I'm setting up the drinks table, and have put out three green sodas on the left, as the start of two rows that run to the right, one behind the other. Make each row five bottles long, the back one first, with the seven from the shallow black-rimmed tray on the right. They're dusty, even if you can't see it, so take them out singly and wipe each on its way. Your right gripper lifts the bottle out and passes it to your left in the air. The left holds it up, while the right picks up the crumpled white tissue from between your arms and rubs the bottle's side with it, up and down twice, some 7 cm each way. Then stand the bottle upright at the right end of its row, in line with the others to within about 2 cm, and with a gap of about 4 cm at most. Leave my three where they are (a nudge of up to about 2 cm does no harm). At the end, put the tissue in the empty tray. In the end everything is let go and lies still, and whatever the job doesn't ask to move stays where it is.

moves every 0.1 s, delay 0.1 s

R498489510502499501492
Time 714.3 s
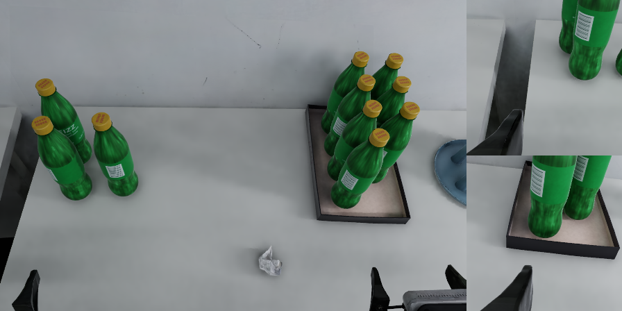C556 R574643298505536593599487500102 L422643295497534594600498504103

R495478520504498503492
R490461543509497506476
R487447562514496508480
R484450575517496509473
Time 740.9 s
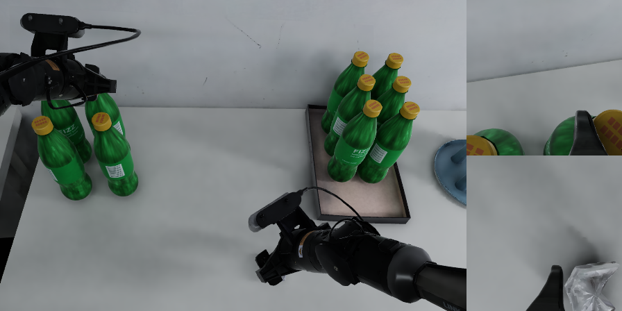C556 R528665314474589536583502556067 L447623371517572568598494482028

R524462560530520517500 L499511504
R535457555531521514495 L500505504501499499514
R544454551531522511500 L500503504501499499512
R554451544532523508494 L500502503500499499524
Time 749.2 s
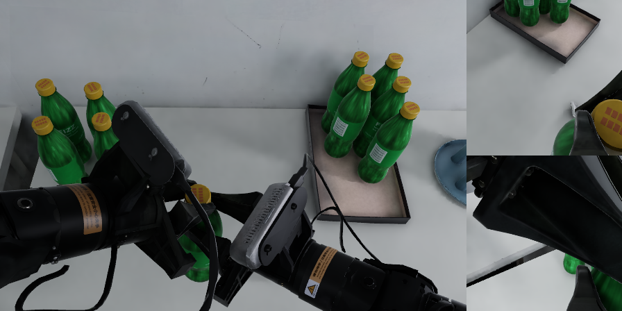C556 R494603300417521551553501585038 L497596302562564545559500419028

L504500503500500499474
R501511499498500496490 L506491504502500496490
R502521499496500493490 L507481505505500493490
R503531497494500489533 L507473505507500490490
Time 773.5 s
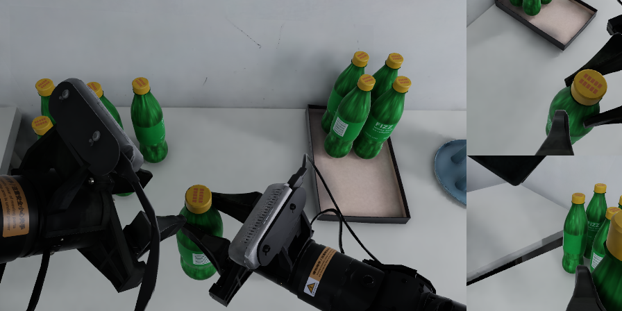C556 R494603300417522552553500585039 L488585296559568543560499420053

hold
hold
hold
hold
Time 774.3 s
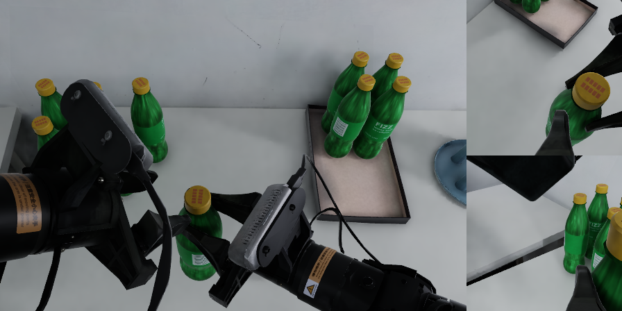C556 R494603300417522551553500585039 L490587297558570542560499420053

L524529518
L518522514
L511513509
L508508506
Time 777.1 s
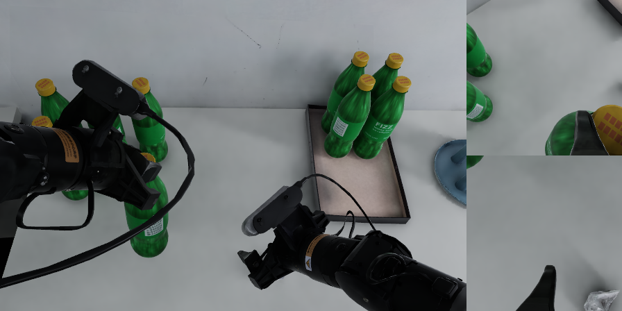C556 R520648309461581544574499567076 L479602317539579548579499438027

R535551473477504482500 L498460500511499492490
R528539473482502485500 L499461500511499492490
R524533473484502488500 L499461500511499492490
R523531473484501488500 L499461500511499492490
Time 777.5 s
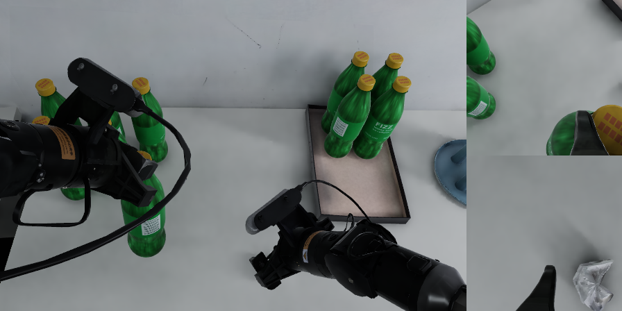C556 R524655310469588537576499564076 L478601317539579548579499439027

R523531473484501488500 L499466501509499493490
R523531473485501488500 L499476502507499495490
R521527475487501489500 L500488502504500497490
R517520480490501492500 L501496502
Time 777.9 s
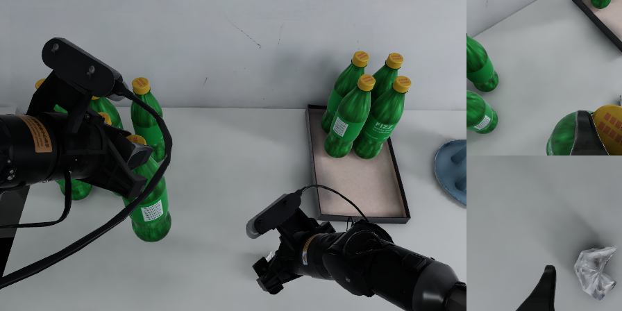C556 R526659307474591532577500564076 L478592317543572554579498439027

R511512487493501495500
R506505493496500497500
R503502497
hold
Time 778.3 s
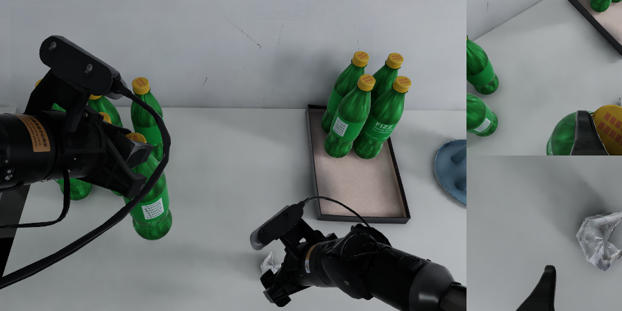C556 R530662303479594525577500564076 L478592317543572554579498439027

hold
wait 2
R497508505500501500495
R495517510500501500495
R491528515501501501490
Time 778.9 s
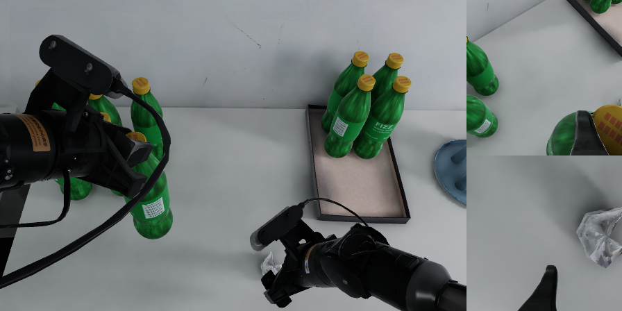C556 R530664303481595524577500563073 L478592317544572555579498439027

R488535517502501502490
R489530514503500502494
R492521511503500502500
R494510507503500502500
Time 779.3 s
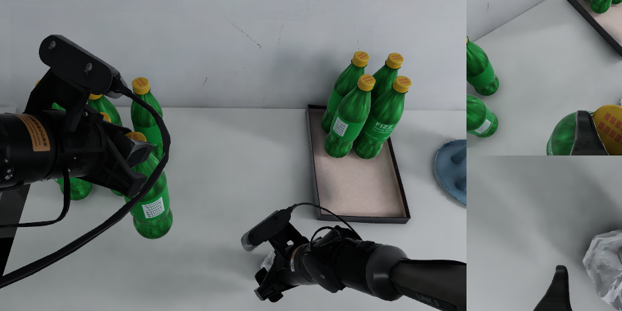C556 R528675306481596523578500562063 L478591317544572555579498439027

R496504505502499502500
R497500504502499501495
R497499503502499501495
R497499503502500501490
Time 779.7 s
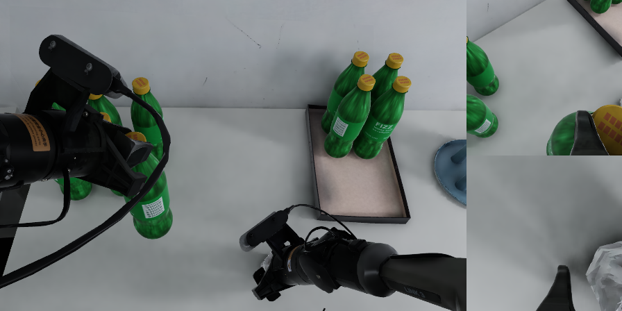C556 R527677307481595523578500562060 L478591317544572555579498439027

R497498503502500501490
R498499502502499501490
R498499501501499501490
R498499500501499500490
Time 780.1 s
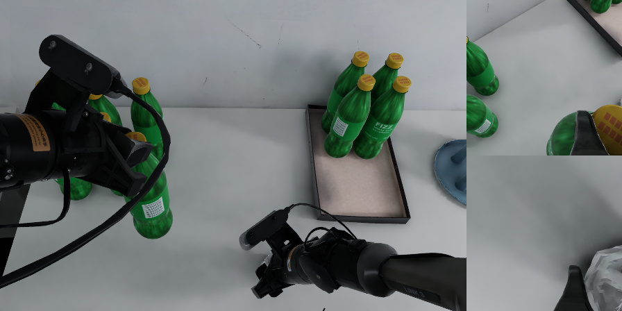C556 R527677308480595525578500562046 L478592317544572555579498439027

R499500500500500500490
R500500500500500500490
R500500500500500500490
R500500500500500500490
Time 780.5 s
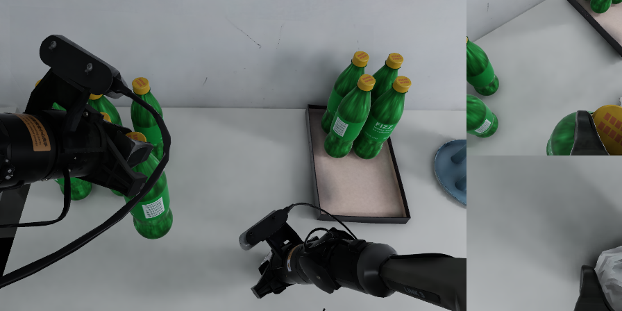C556 R527677308480595525578500562032 L478592317543572555579498439027

R500500500500500500495
R500500500500500500490
R500500500500500500495
R500500500500500500495
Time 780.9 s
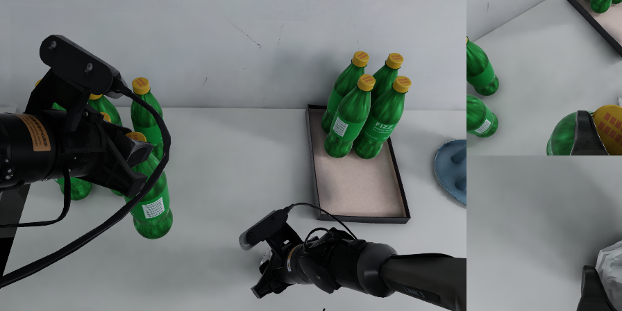C556 R527677308480595525578500562031 L478592317543572555579498439027

R499486500500500500495
R497471499500500500505
R475464505511495511500
R453463511523490521500
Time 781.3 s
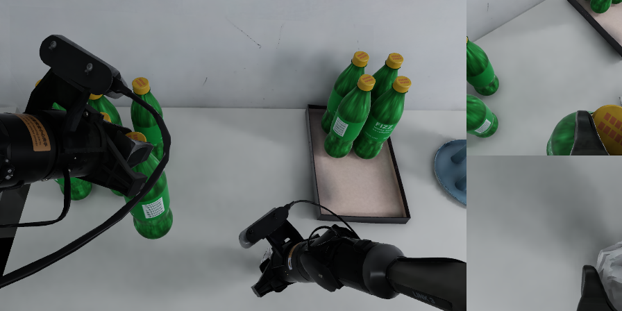C556 R526673308479594526578500563031 L478592317543572555579498439027

R438458509531486530500
R434451503534485534500
R439439492533485537500
R446430485532485539500
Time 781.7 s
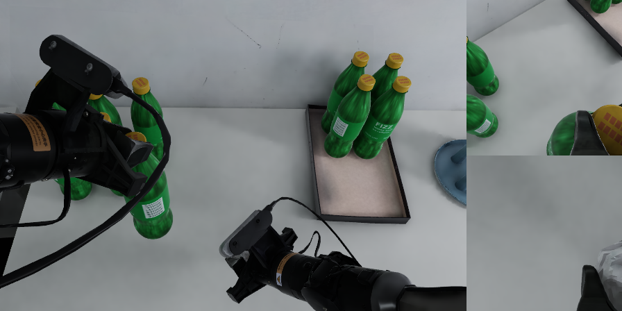C556 R507661309447571546567501575031 L478592317543572555579498439027

R455435488526489534500
R460443493521491530500
R465463504515495521500
R467480512510498514500
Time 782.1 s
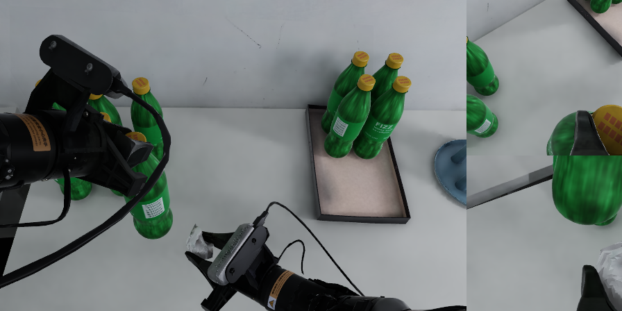C556 R491642306421530553556501583031 L478592317543572555579498439027

R473488513506499509500
R480491512504500506500
R488493507503500504500
R493494504502500503500
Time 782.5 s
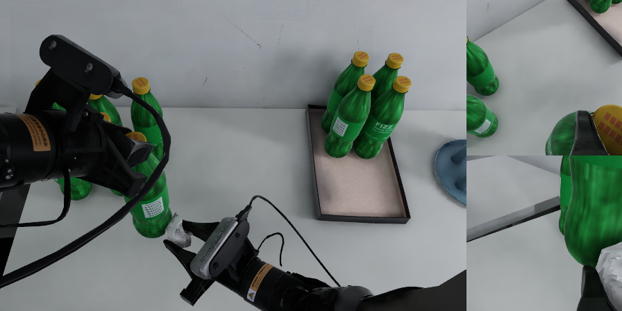C556 R484641310419523553555501583031 L478592317543572555579499439027

R496494503
R497493503
R497494502
R497494502
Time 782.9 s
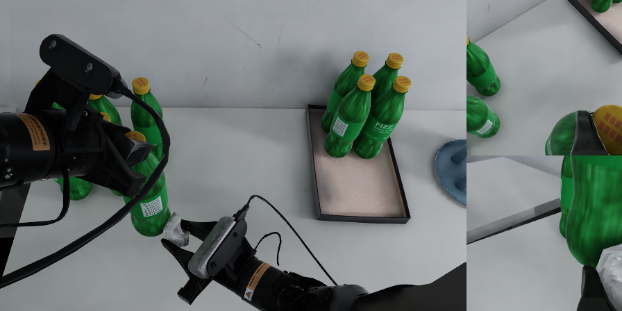C556 R484641310418522553555501584031 L478592318543572555579499439027

R497494502
R498495502
R499497501
R499498500
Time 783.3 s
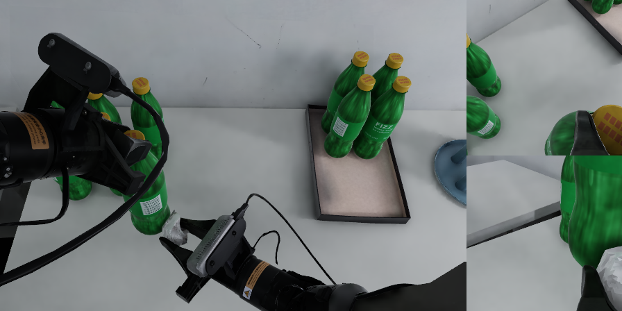C556 R483640310418521554555501584031 L477591318543571555579499439027

R499498500
hold
hold
R501493499
R503486498
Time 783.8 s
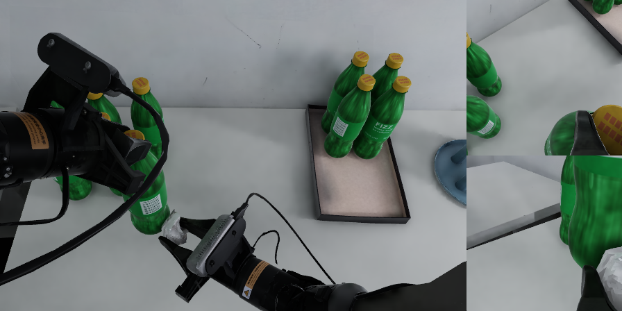C556 R483640310418520554555501584031 L477591318543571555579499439027

R503472498
R503462498500500499504
R503456499
R503455499
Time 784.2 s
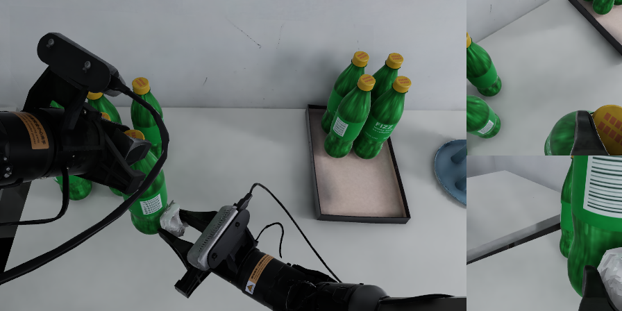C556 R483630310418519554555501584029 L477591318543571555580499439027

R502464499
R502473498
R502493499
R501507500
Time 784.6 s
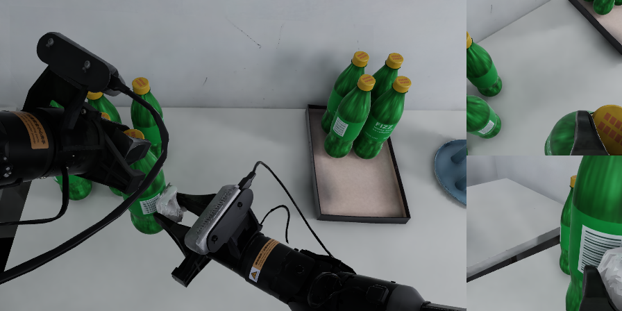C556 R483619310418519553555500584029 L477591318543571556580499440027

R501526500
R500542500
R501555500
R502561499498500497500
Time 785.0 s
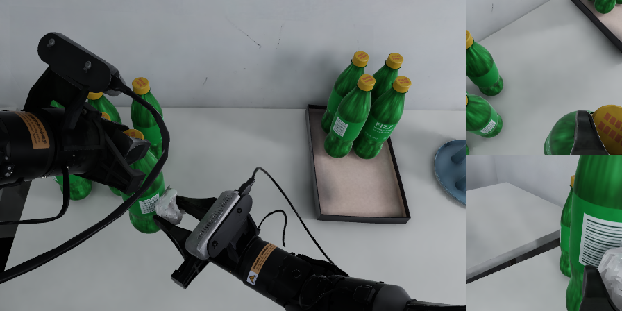C556 R483624310417517554555500584029 L477592318542572555580500440027

R502550499498500497500
R503537499498500498504
R503515499
R504500498
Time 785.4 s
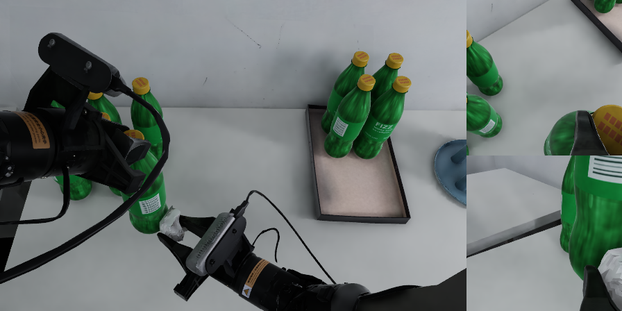C556 R482637310418518554555500584028 L477592318542572555580500439027

R504482498
R504466498
R503455498
R503452499
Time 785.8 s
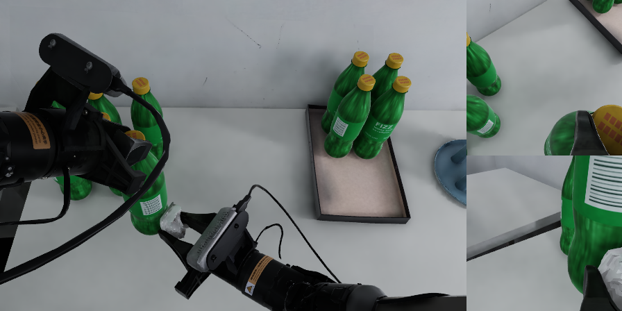C556 R483629310418520553555500584028 L477592318543572555579499439027

R502461499
R502469499
R501489499
R501503500
